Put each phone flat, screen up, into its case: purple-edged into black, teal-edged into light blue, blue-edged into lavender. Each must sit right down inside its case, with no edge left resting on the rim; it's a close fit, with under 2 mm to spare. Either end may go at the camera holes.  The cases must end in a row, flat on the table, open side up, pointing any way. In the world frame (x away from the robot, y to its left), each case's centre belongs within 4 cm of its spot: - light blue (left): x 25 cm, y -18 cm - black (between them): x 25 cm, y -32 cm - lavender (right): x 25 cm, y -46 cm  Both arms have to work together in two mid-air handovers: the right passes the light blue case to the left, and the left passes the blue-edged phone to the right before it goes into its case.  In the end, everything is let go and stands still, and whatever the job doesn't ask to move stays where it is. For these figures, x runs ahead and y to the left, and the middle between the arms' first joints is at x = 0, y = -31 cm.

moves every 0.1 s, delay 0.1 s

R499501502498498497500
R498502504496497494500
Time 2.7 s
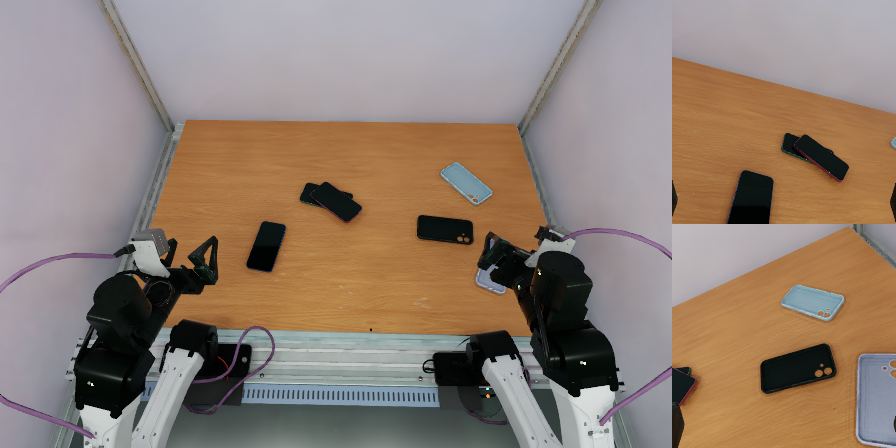C558 R579664337508542591592531478092 L431657338522516596591462485092

R496502510492493489500
R494501515488490484500
R492499520486486480500
R490497523485483477500
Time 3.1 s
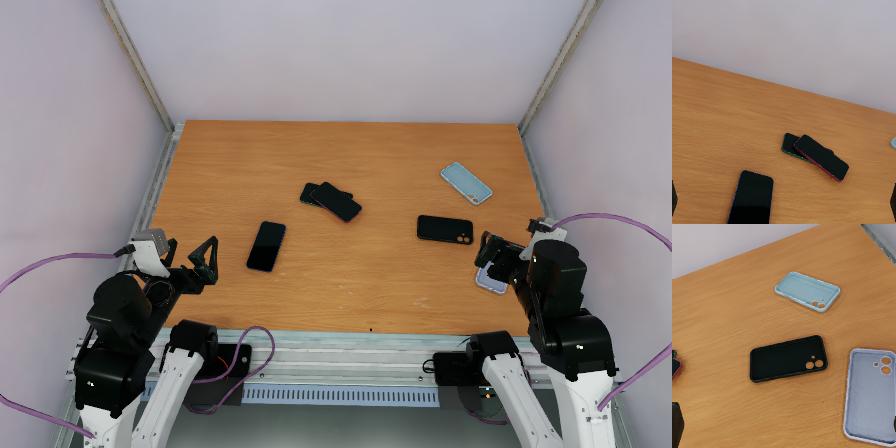C558 R578665340508550586596521480092 L431657338522516596591462485092

R489499524485480476500
R488500525484478476500
R487503526484476476500
R487504526484475477500
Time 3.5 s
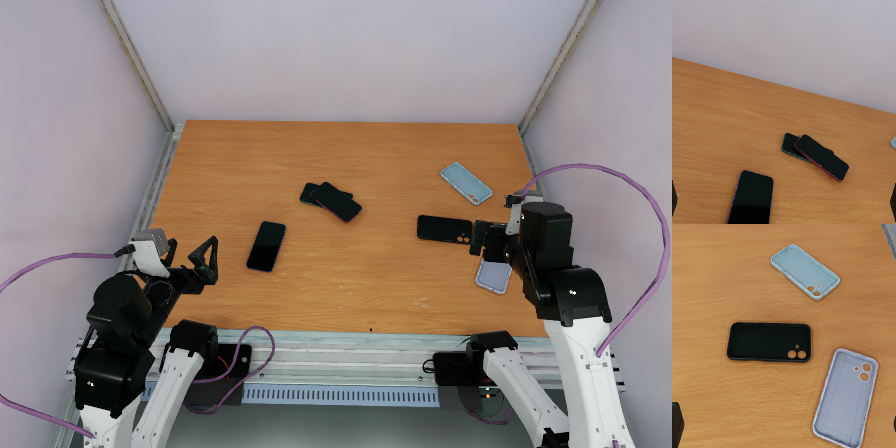C558 R577666348506564577600497494092 L431657338522516596591462485092

R486507526485474478500
R486508526485473479500
R485511526486472480500
R485513526485471482500
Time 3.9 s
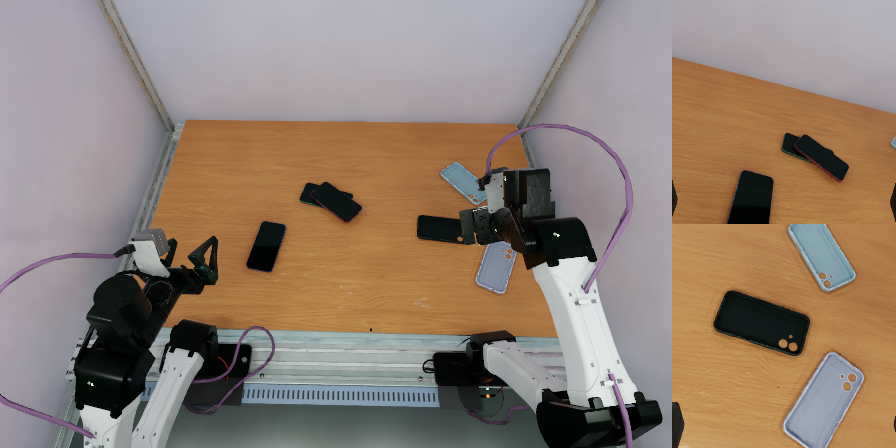C558 R575670357505577564596479519092 L431657338522516596591462485092

R484516526485470483500
R484517526485469484500
R484518524486468486500
R483520524485468487500
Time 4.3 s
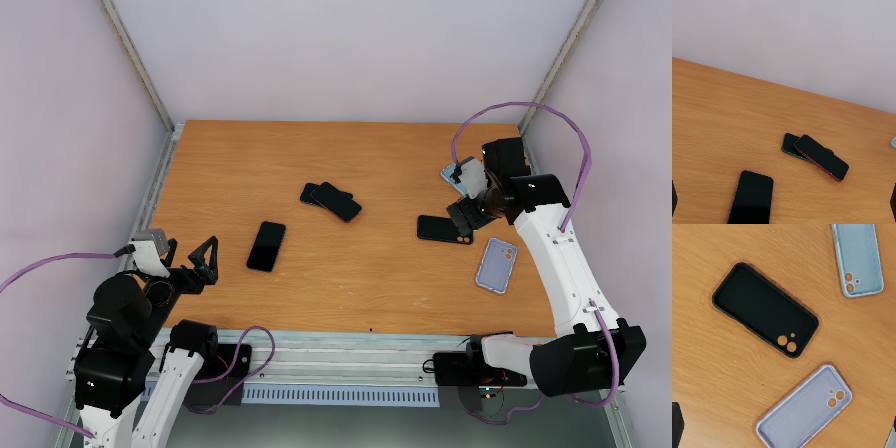C558 R573677367503587548583471547092 L431657338522516596591462485092

R483525522484467488500
R483527522484467489500
R483531520484466490500
R483532518484466492500
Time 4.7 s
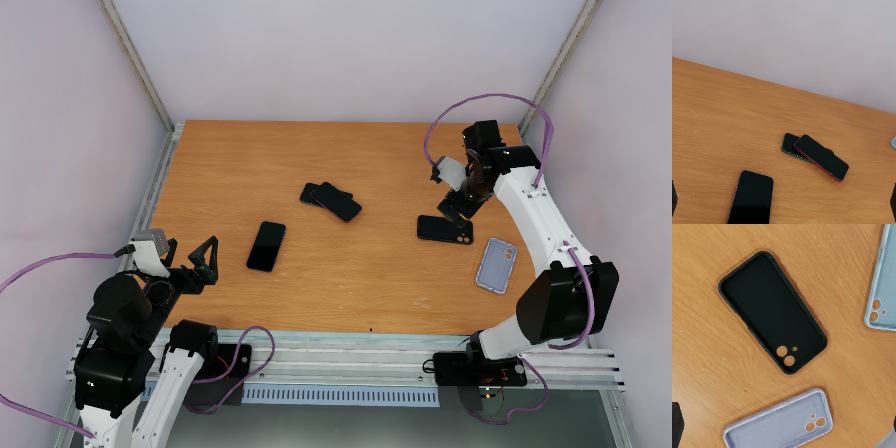C558 R570686377502594533562473574092 L431657338522516596591462485092

R483532516484467493500
R483531514484468495500
R485532510486472496500
R487533506487475498500
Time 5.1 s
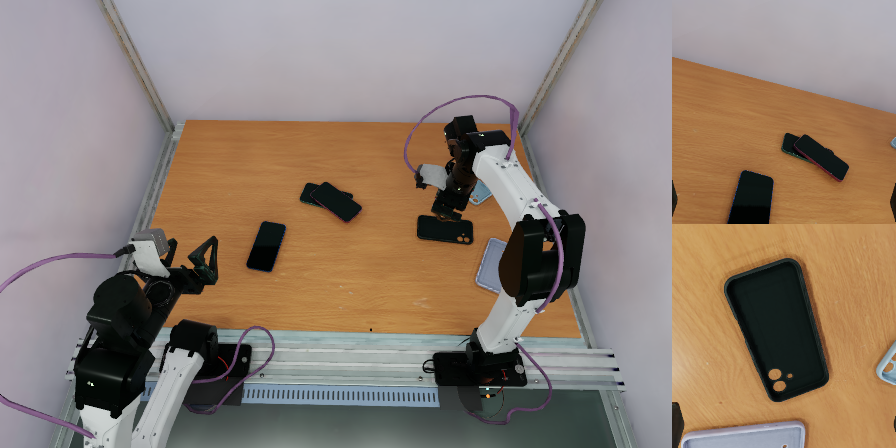C558 R567698385501598517537483591092 L431657338522516596591462485092

R489534501489481499500
R490532501490485500500
R491526500493490500500
R492522500495493501500
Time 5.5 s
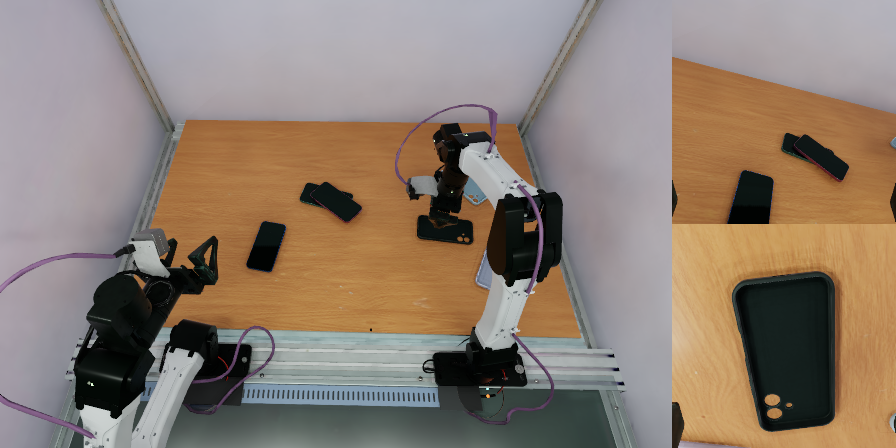C558 R566709387502600505521495598092 L431657338522516596591462485092

R493512499498496501500
R494507497498497502500
R494504495498498501500
R494504494497498501500
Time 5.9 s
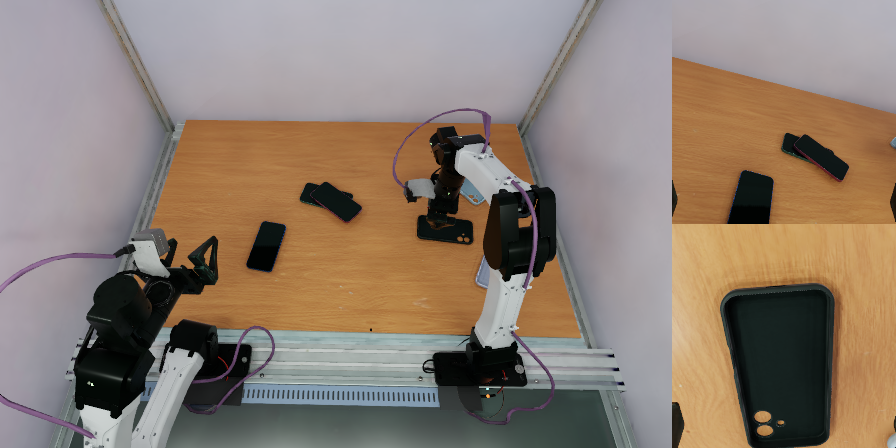C558 R566712389502600505518495598092 L431657338522516596591462485092

R495504493497498501500
R495504493497498501500
R495504493497498501500
R495503492497498501500
R495503492496498501500
R495503492496498501500
R495503493497498501500
R495503493497498501500
R494503494497498501500
R494512491496498501500
R493522489496497501500
R495531489496497501500
R497533492496496502500
R498530497497496502500
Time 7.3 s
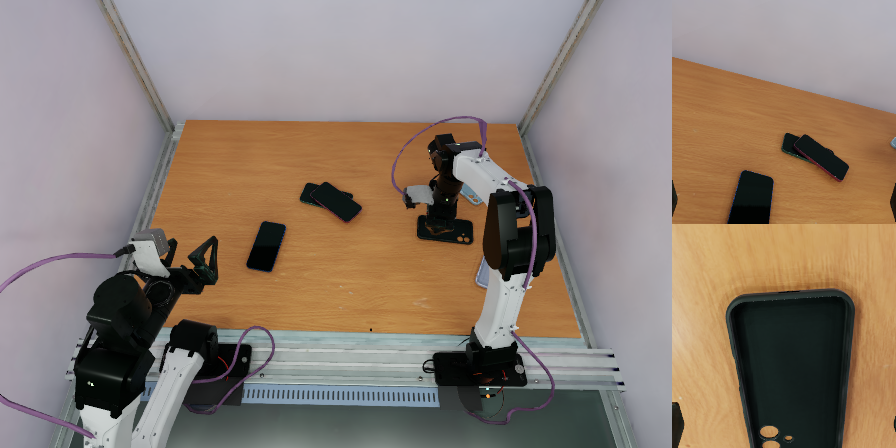C558 R566718386502600503517497599092 L431657338522516596591462485092

R497522500499497502500
R499518500499498502500
R499515499498498502500
R500514498498498502500
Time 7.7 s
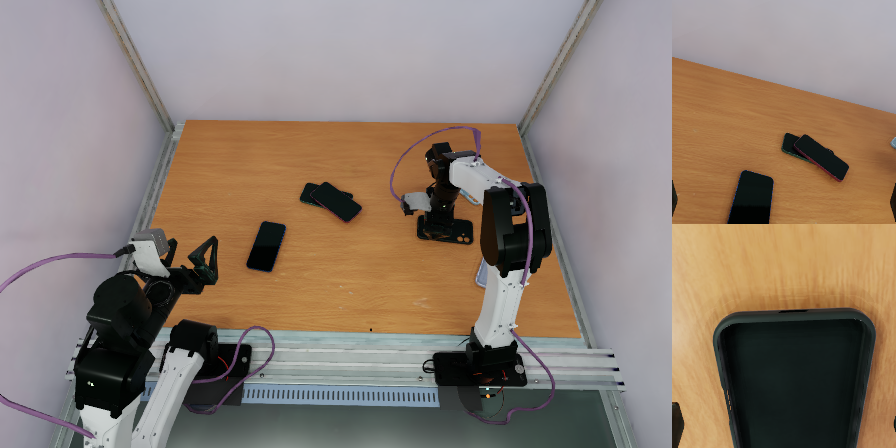C558 R565725387501600503514497599092 L431657338522516596591462485092

R500515496497498501500
R501513495497499501500
R501512496497499501500
R502512497497499501500
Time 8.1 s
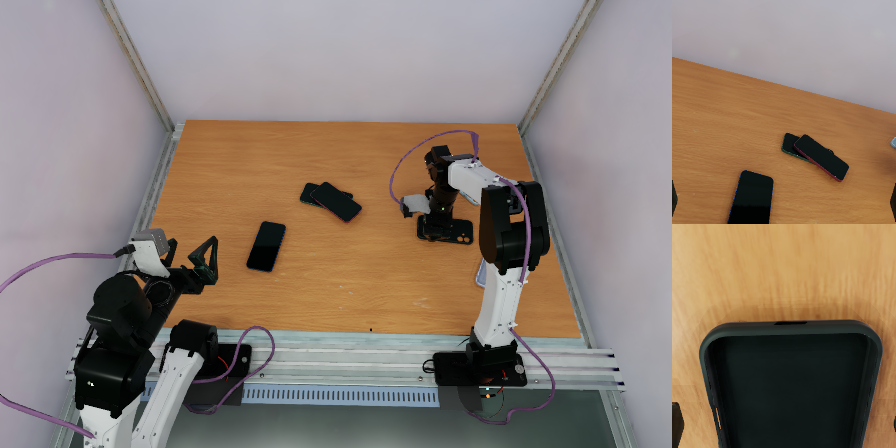C558 R565728388501600503513497599092 L431657338522516596591462485092

R502512497497499501500
R501509495497499501500
R500507494497500501500
R499505493496500501500
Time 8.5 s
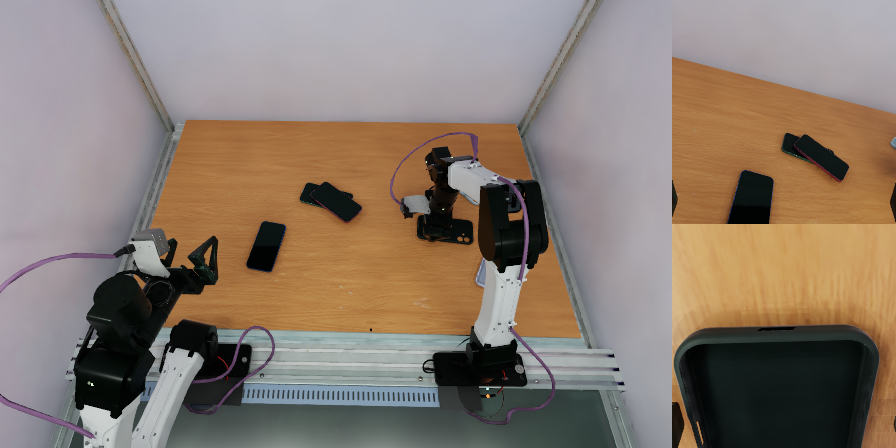C558 R566730389501600504513496599092 L431657338522516596591462485092

R500504493496500501500
R500504493496500501500
R499503493497499501500
R499503494497500501500
R499503493497500501500
R499503493497500501500
R499503493497500501500
R500503493497499501500
R500503493496499501500
R500503493496500501500
R500501496498500501476
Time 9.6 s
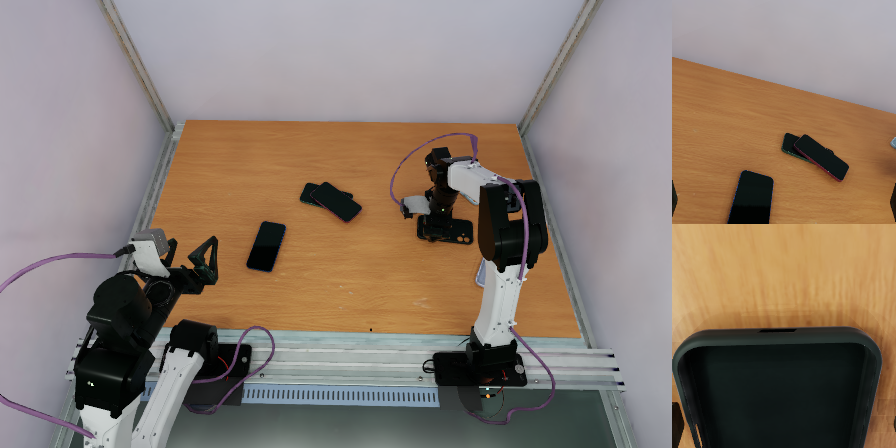C558 R566730389501600504513496599092 L431657338522516596591462485092

R500500501500500500476
R500500501500500500485
R500500500500500500493
R500489498499500500493
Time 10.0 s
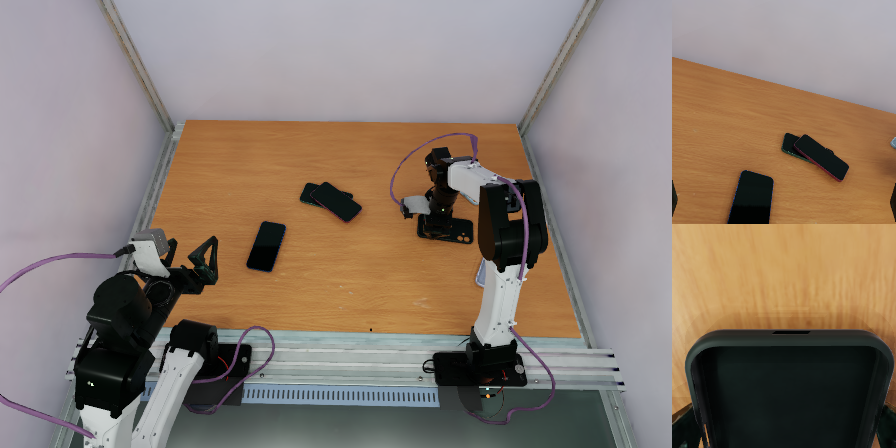C558 R566730389501600504513496599075 L431657338522516596591462485092

R500478497498500500493
R498456494498501501490
R496436491497502501490
R483433483497512502504
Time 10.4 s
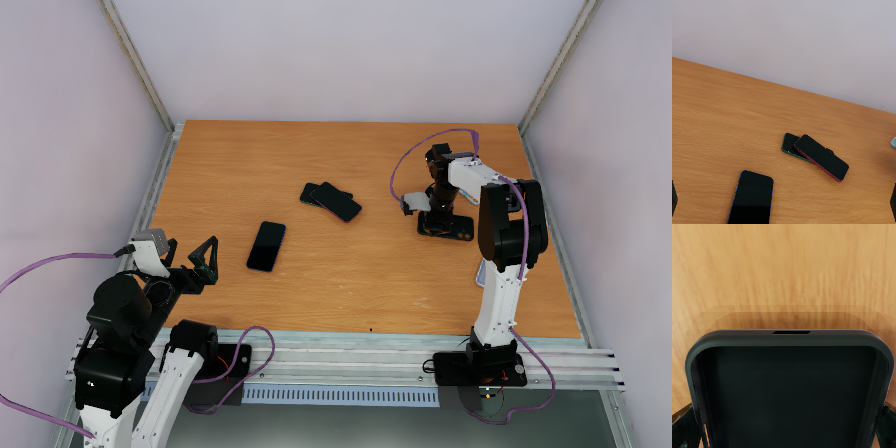C558 R566726390501600504513496599075 L431657338522516596591462485092

R470437475496521503500
R458459468495530503500
R450478466493534503490
R449489468494538503490
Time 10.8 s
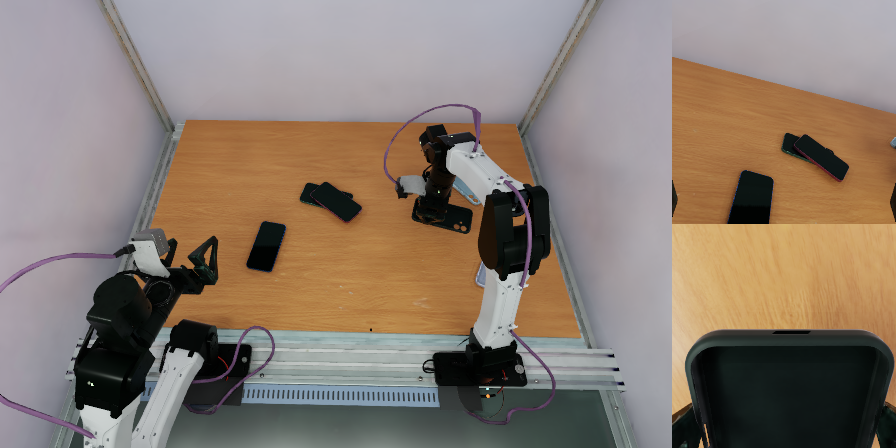C558 R558712388500600505528495596075 L431657338522516596591462485092

R451491472496541503504
R452491476497543503500
R452492478497544504500
R452492479498544504490
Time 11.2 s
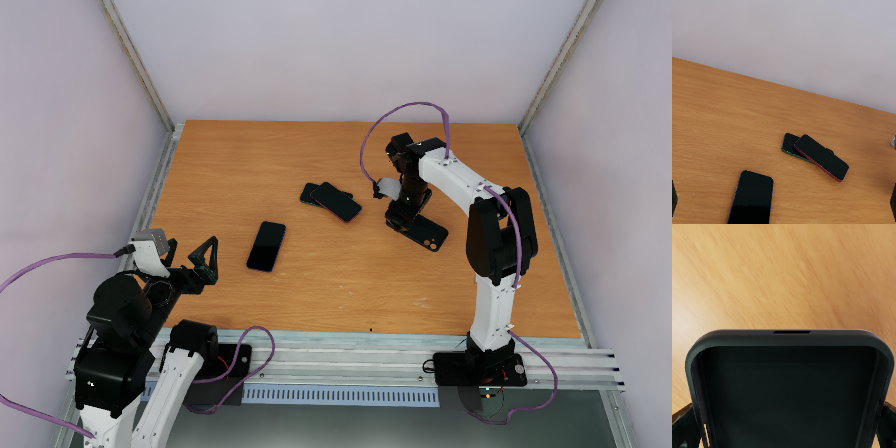C558 R541711381499600503558498582075 L431657338522516596591462485092

R451494480497544503490
R451497480497543503504
R450499481496543502500
R453500479496543502500
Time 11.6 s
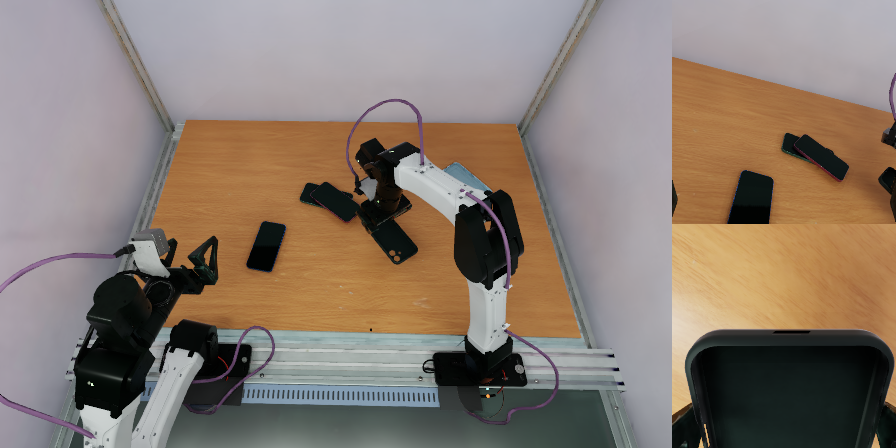C558 R525710376497600504583500556075 L431657338522516596591462485092

R453500480496544502490
R455503480496542501490
R457507481496541500504
R471524485495532498500
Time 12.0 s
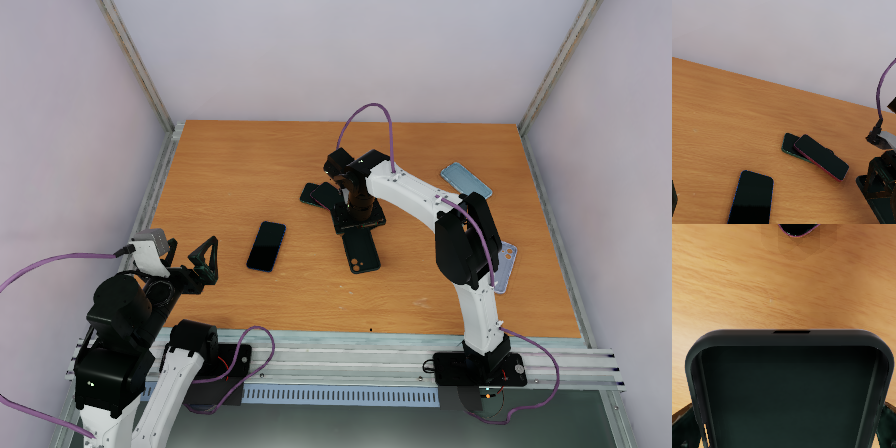C558 R508711372495600504597504523075 L431657338522516596591462485092

R484539488495524496500
R496544493495516496490
R500544496496510496490
R500534497498506497504
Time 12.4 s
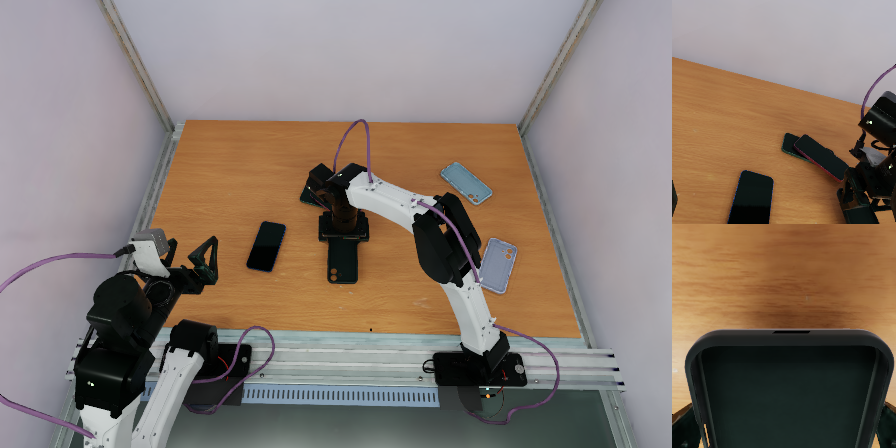C558 R501722368499600500600501502075 L431657338522516596591462485092

R498524498499503499500
R498513498
R499507497500501499490
R500504496
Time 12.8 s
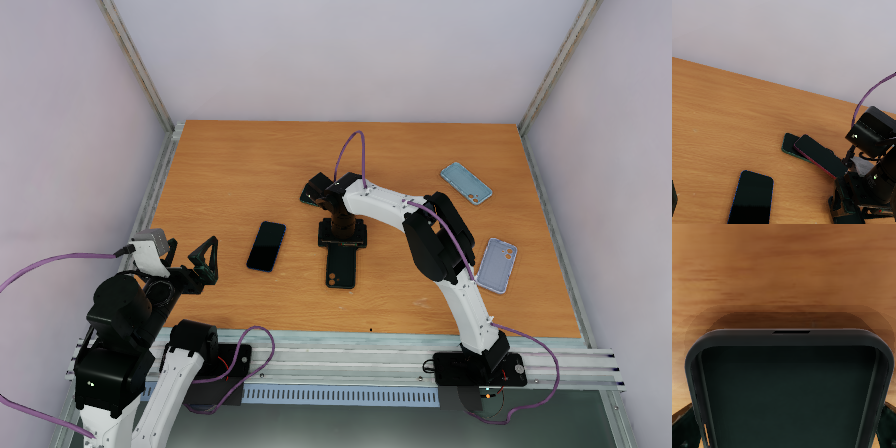C558 R501729369499600500600501499075 L431657338522516596591462485092

R502504495499501498504
R503504494498501498500
R503504494498501498500
R503504494498501498490
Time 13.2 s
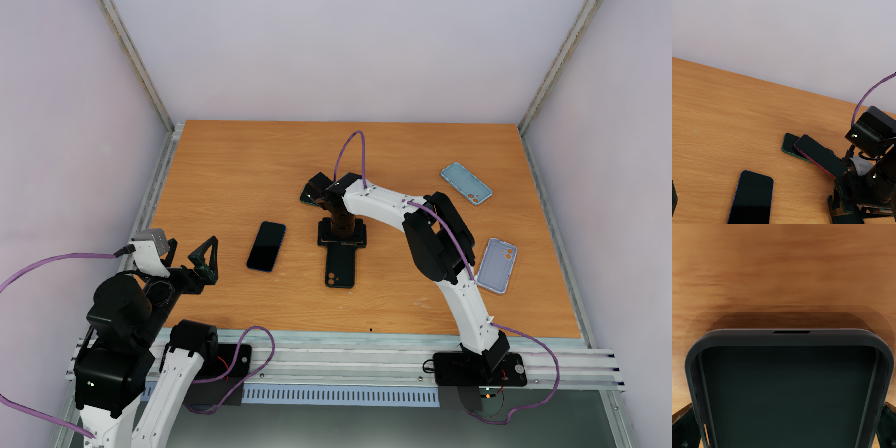C558 R500729369498600500600502499075 L431657338522516596591462485092

R503504494498501498490
R503504493498501497504
R503504493498501497500
R503504494498501497500
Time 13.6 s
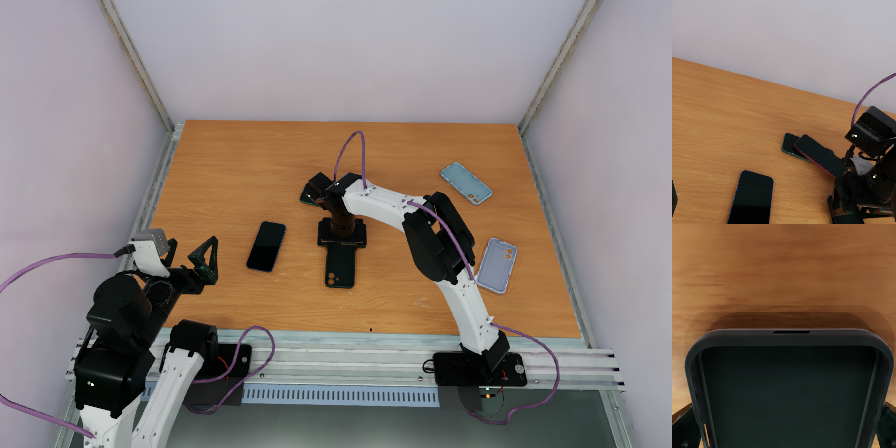C558 R500729369498600500600502499075 L431657338522516596591462485092

R503504494498501498490
R503504494498501498490
R503503494498501498504
R503503494498501498500
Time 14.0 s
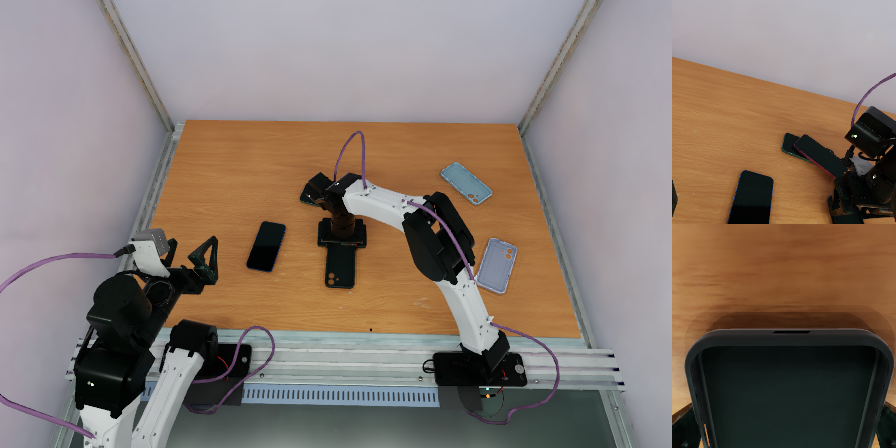C558 R500729369498600500600502499075 L431657338522516596591462485092

R502502497499501499518
R500500500500500500518
R500500500500500500514
hold
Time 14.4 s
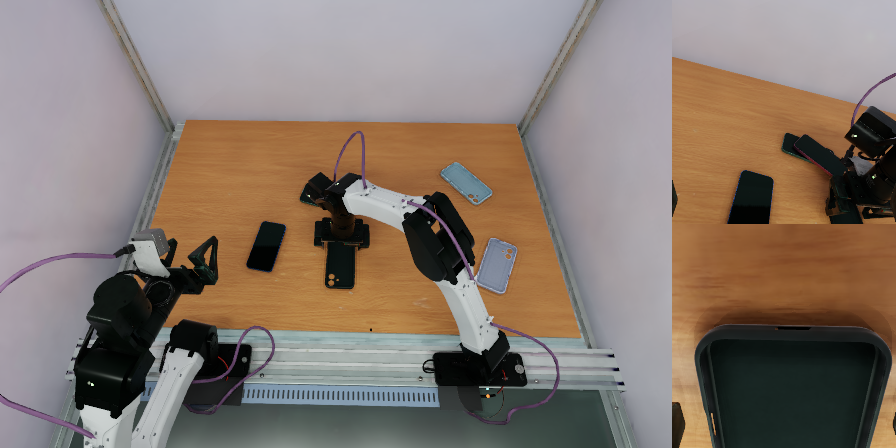C558 R500729370498600501600502499092 L431657338522516596591462485092

R502491497
R503482496
R504463496499500498500
R503445497
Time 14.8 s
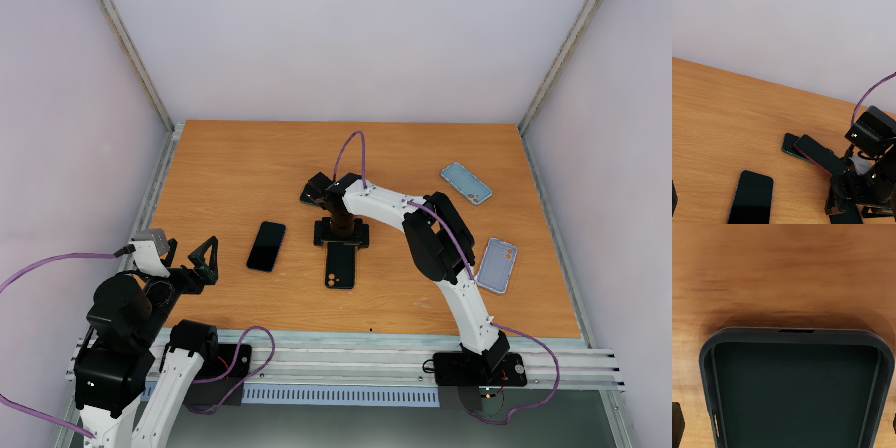C558 R500729370498600501600502499092 L431657338522516596591462485092

R501434507503494500500
R503434513506488500500
R504446521510482500500
R504457528513478500500
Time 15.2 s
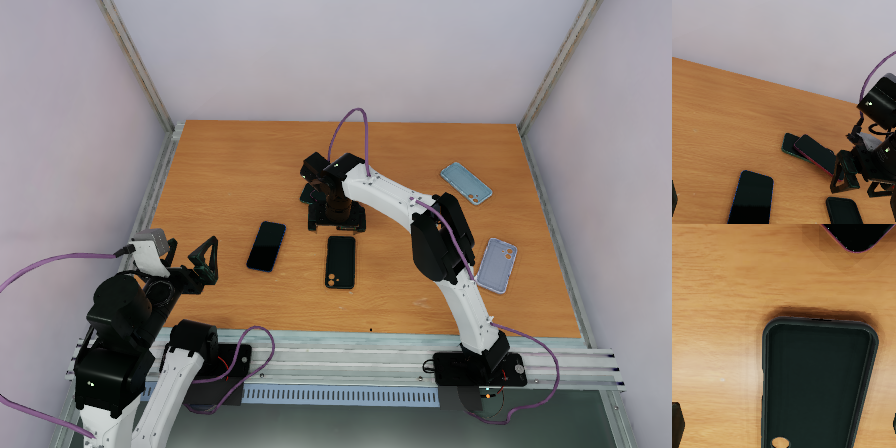C558 R496713374493600506600506505092 L431657338522516596591462485092

R504469536515476500500
R501475541517474501500
R497478544519473502500
R492482547520472503500
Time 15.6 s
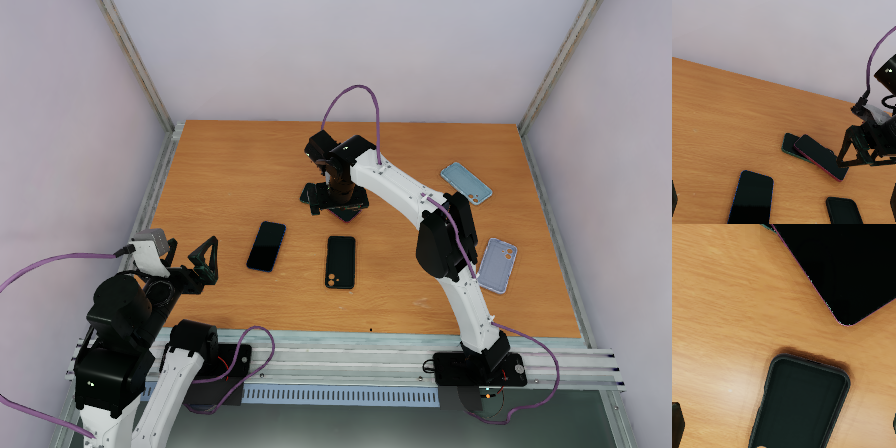C558 R497704384487598517596508526092 L431657338522516596591462485092

R488483550521472504500
R485482552521472505500
R484485550520473505500
R483488546519474505500
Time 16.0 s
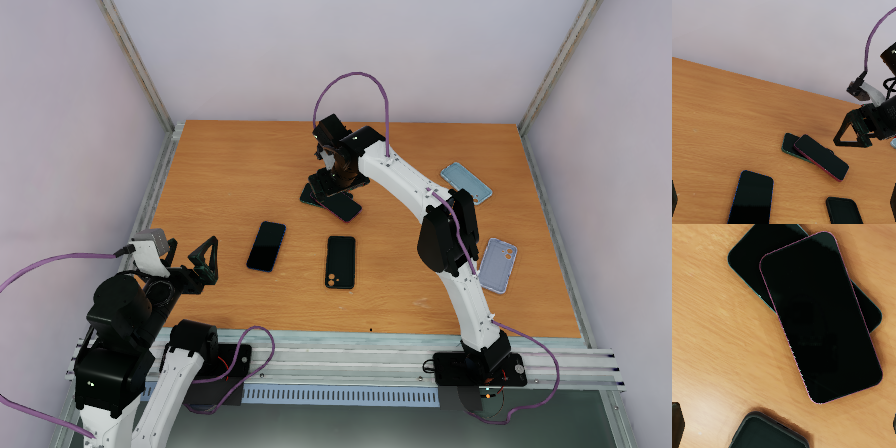C558 R496701398479593530587504550092 L431657338522516596591462485092

R483494540516476505500
R483499535514478505500
R484514527509483503500
R487526520505488502500
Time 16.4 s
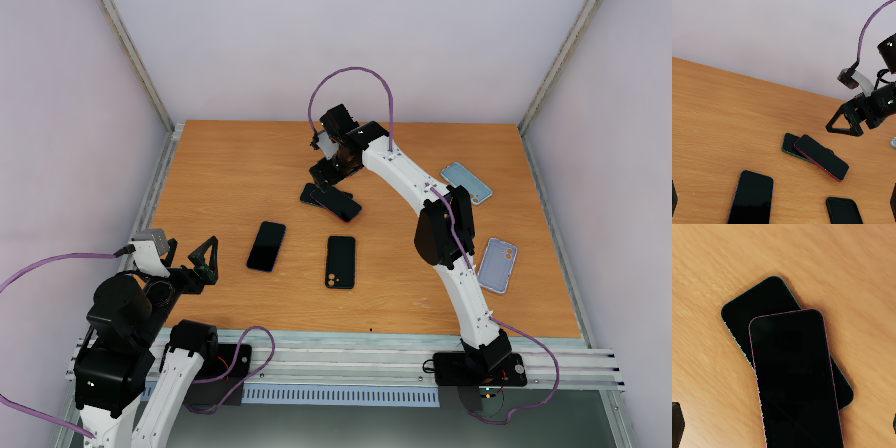C558 R494702410470588536575499566092 L431657338522516596591462485092

R488529512502492501500
R490527508501495501500
R492516505501496501500
R494508503
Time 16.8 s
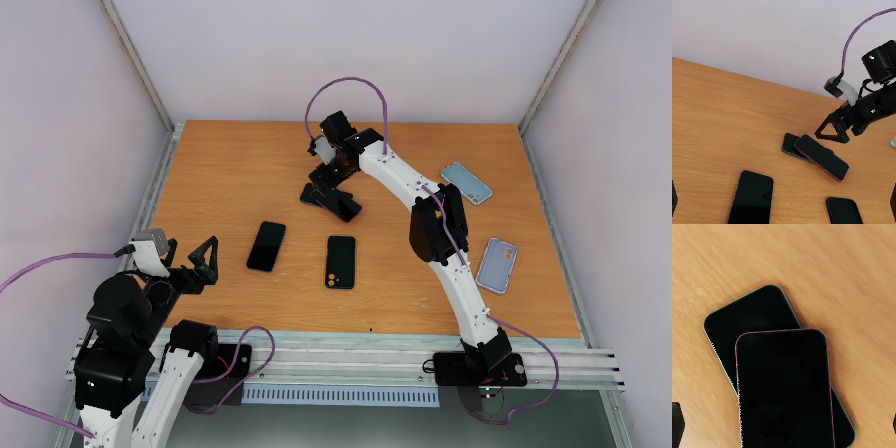C558 R493711414468588535570497571092 L431657338522516596591462485092

R495502503
R495500502
R496500502
R496500502
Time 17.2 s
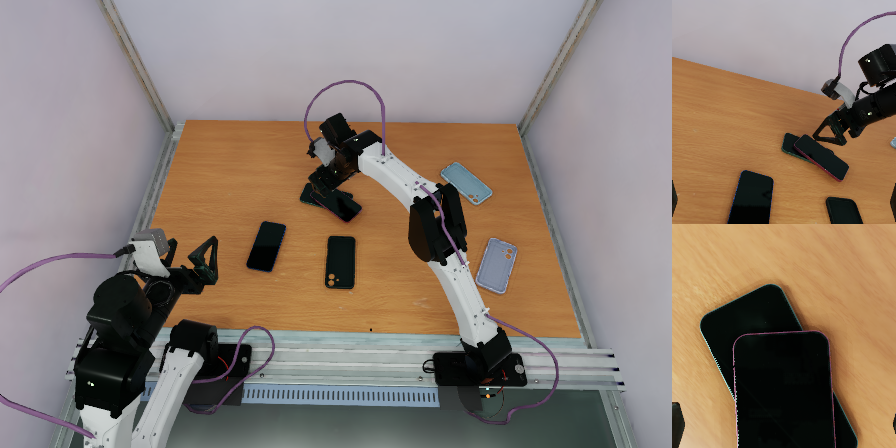C558 R492713414468588534569497572092 L431657338522516596591462485092

R496500501
R496500501
R496500501
R496500501
R497500501
R496500501
R497500501
R497501501
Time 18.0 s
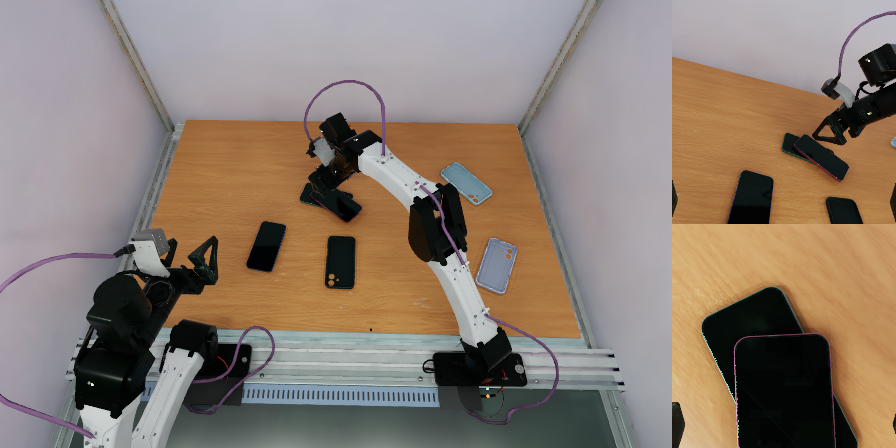C558 R492712414467588535569497573092 L431657338522516596591462485092

R497501501
R498501501
R498501501
R498501501
R498501501
R498501501
R498501501
R498501500
R498510501499499500500
R498518501
R498528501497498499500
R498531501497498498500
R498529501497498499500
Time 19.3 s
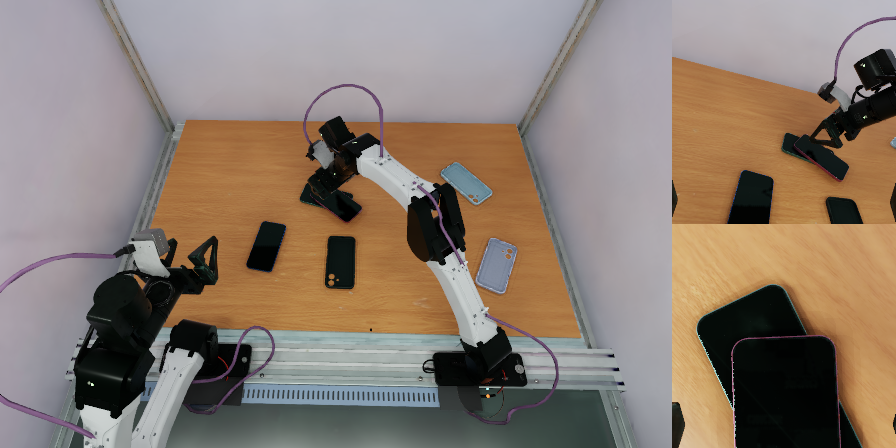C558 R492717414467589533568498573092 L431657338522516596591462485092

R498520501
R498512502
R499509502500499500500
R499511502
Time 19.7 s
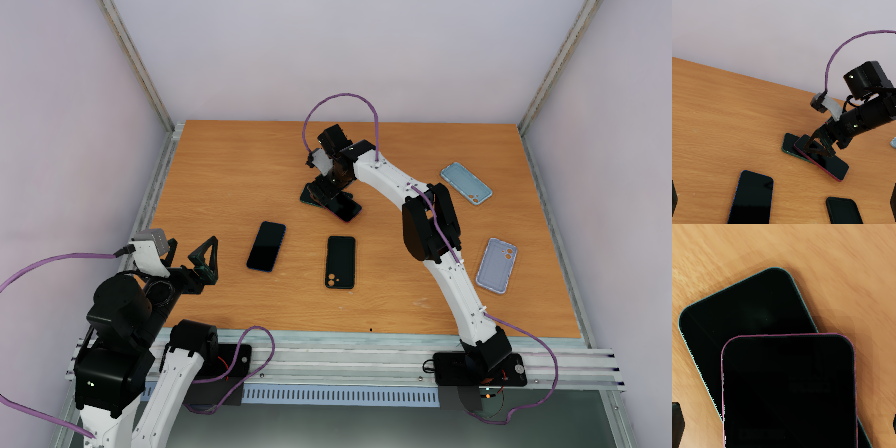C558 R491723414468590531567499574092 L431657338522516596591462485092

R500513501
R500510501
R500508501
R500509501
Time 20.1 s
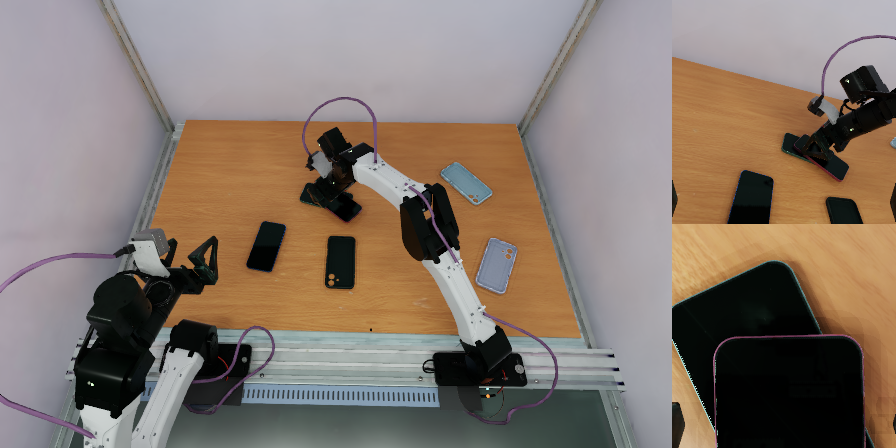C558 R491727415468590530567499574092 L431657338522516596591462485092

R500509501
R500507501
R500506500
R501505500
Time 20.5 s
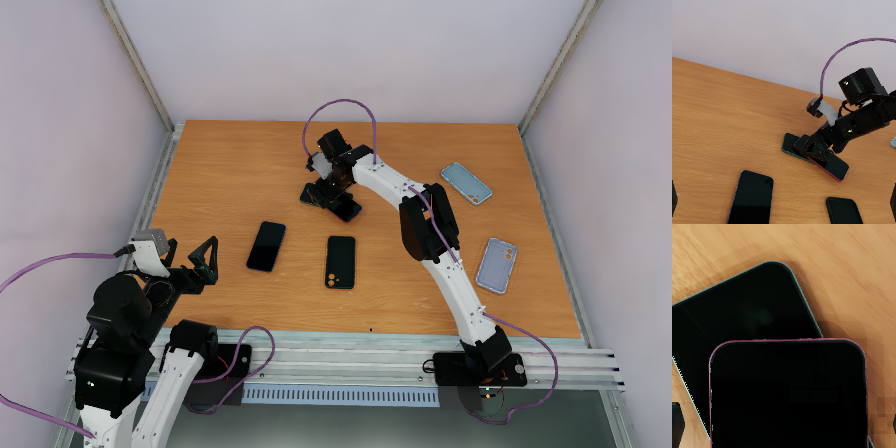C558 R491728415468590531567498574092 L431657338522516596591462485092

R501505499
R501504499
R501504499
R501504499
R501504499
R501504499
R501503500
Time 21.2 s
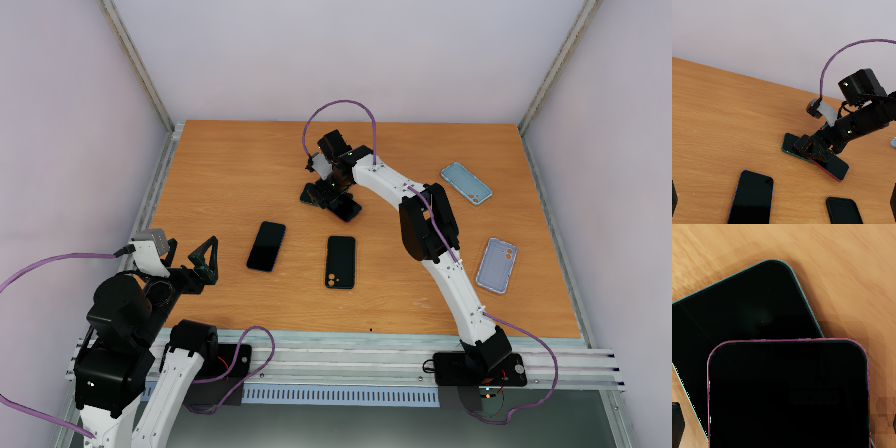C558 R491728415468590531567498574092 L431657338522516596591462485092

hold
hold
hold
hold
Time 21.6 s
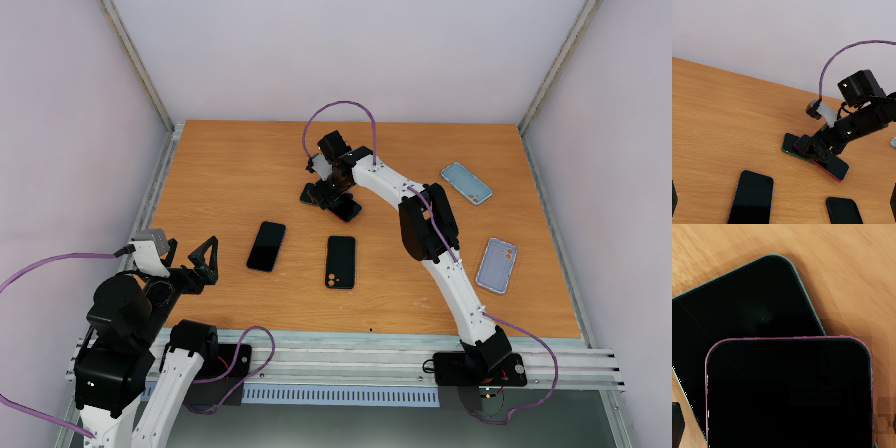C558 R491729415468590530567499574092 L431657338522516596591462485092

hold
R500500500500500500469
R500500500500500500469
R500499500500500500481
R500500500500500500491
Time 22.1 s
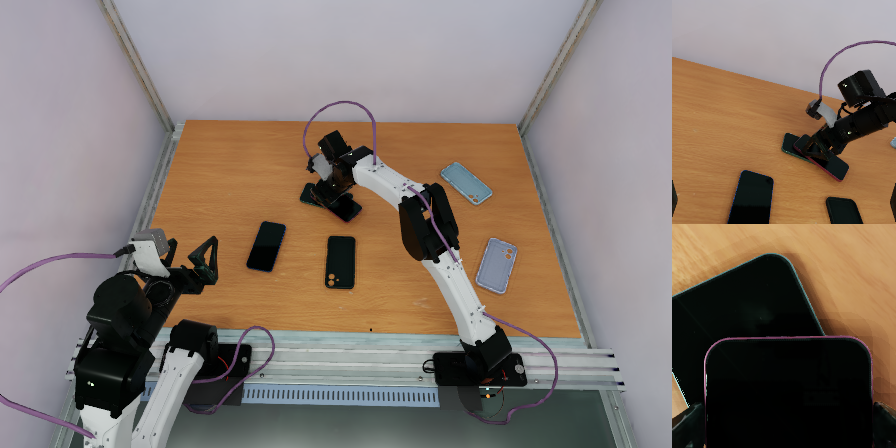C558 R491729415468590530567499574071 L431657338522516596591462485092

R500489500501500500491
R500478500501500501491
R501457495501501502490
R501436491502503502490
R504427472502512505490
R505418455504520507490
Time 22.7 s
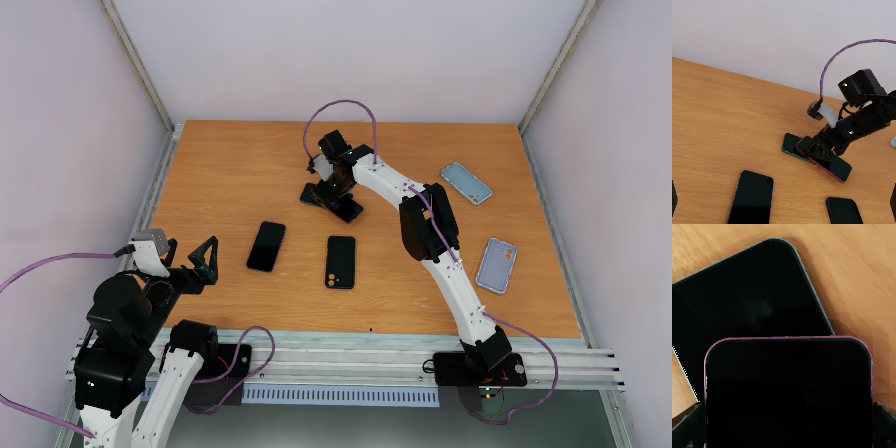C558 R493728413470591527567500574071 L431657338522516596591462485092

R509424439504529509490
R501432435507533511490
R497449436507537513490
R502464438505540512490
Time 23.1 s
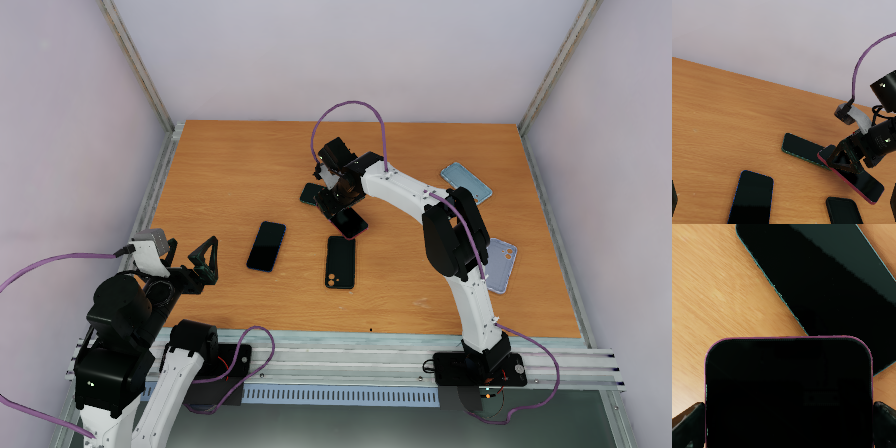C558 R496714391474592530581503558071 L431657338522516596591462485092

R507469441505542511490
R510468443505544511490
R510468451507542511490
R510471457507539511490
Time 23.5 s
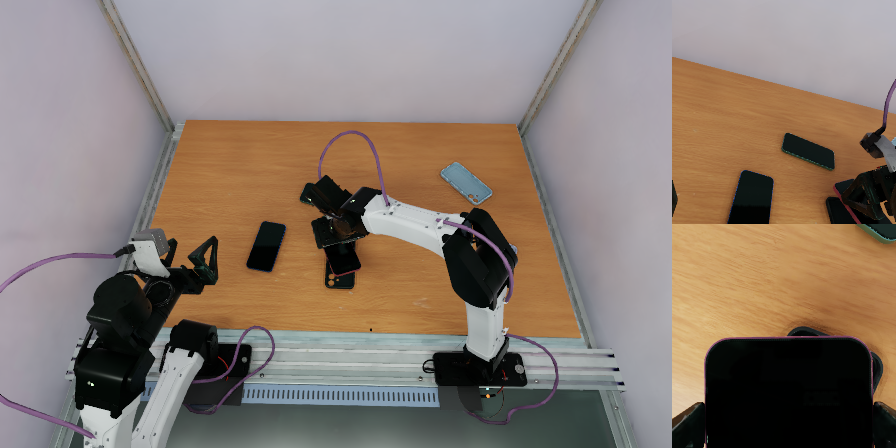C558 R495712368482592536595507530071 L431657338522516596591462485092

R512486483508532508490
R513500504509525505490
R512506520510518503490
R507507527511513502490
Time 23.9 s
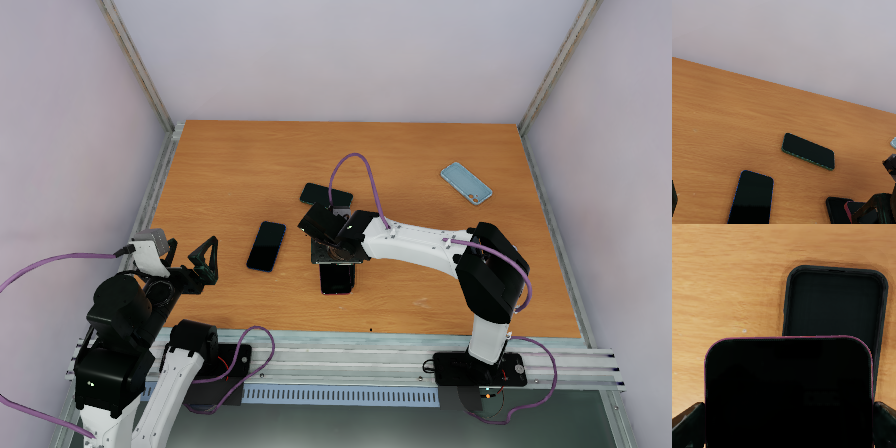C558 R496712358487590542599512507071 L431657338522516596591462485092

R502501524510509502490
R501496518509506502490
R501491511508505502490
R501489509507504501490
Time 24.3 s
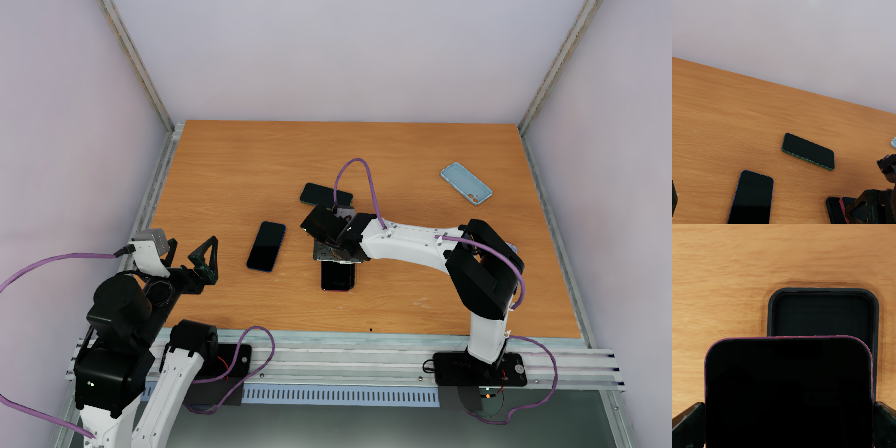C558 R496716362489588545599512502071 L431657338522516596591462485092

R502488508507504501490
R502487508507504501490
R502488508506504501490
R503488508506504500490
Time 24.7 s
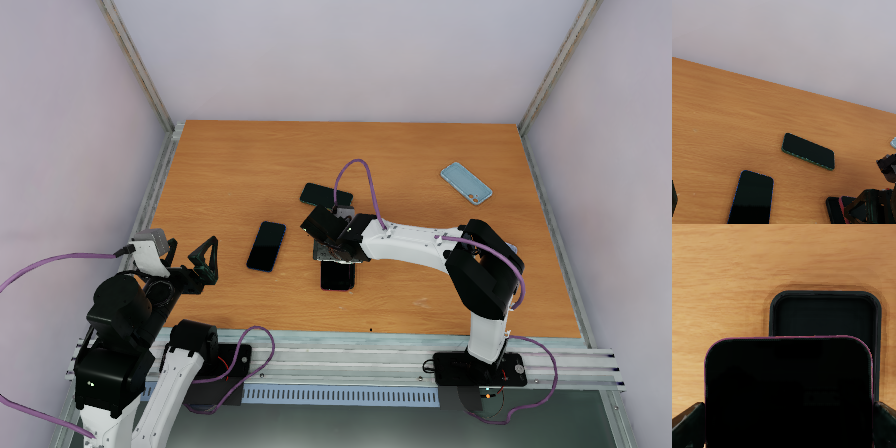C558 R496716363488588546599513501071 L431657338522516596591462485092

R503488508506504500490
R503488507506504500490
R503488507506504500490
R503488507506504500490
R503488507506504500490
R506489517510507502490
R508490526514510503490
R506498528514508505490
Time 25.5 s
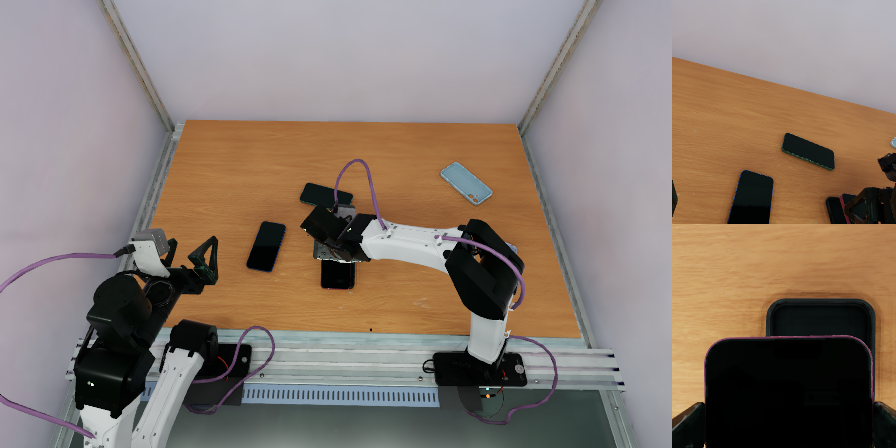C558 R497716364490586549599512500071 L431657338522516596591462485092

R504504528512505505490
R500508524510502505490
R497510522508500504490
R495511517507498502490
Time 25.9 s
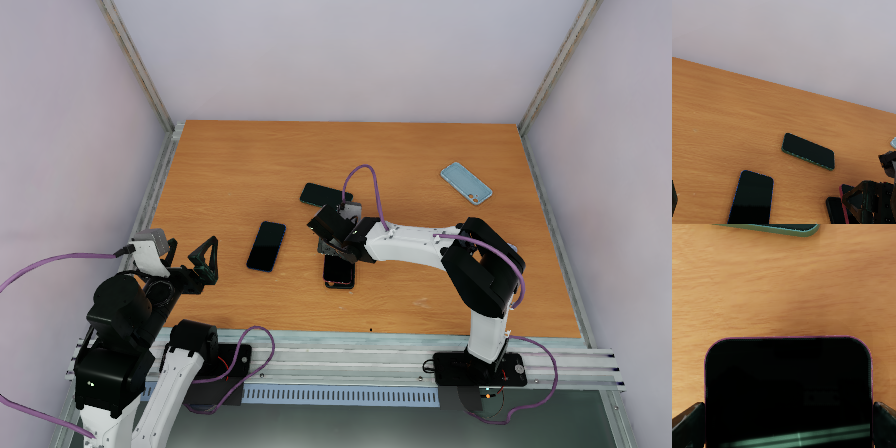C558 R499719370490582557599516495071 L431657338522516596591462485092

R495510513506497501490
R496504509505498501490
R496499507504498501490
R497497506503499501490
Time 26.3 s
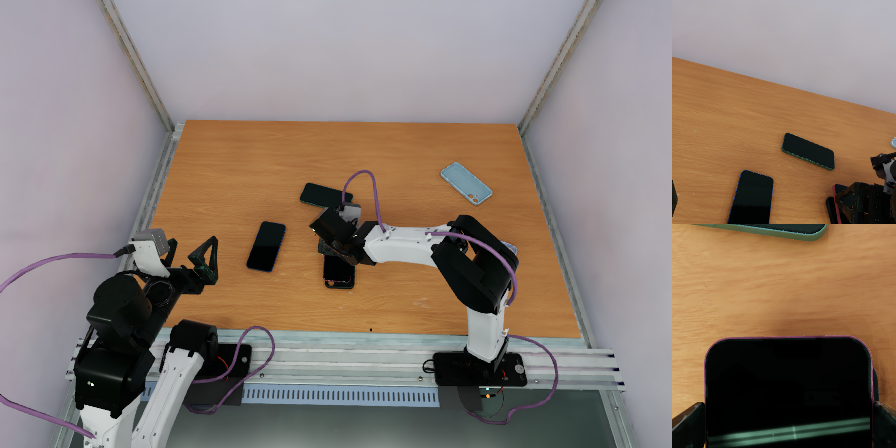C558 R499723373488580559599517497071 L431657338522516596591462485092

R498497505
R499498504
R499498504
R499498504
R499498504
R499498503
R499498503
R499498503
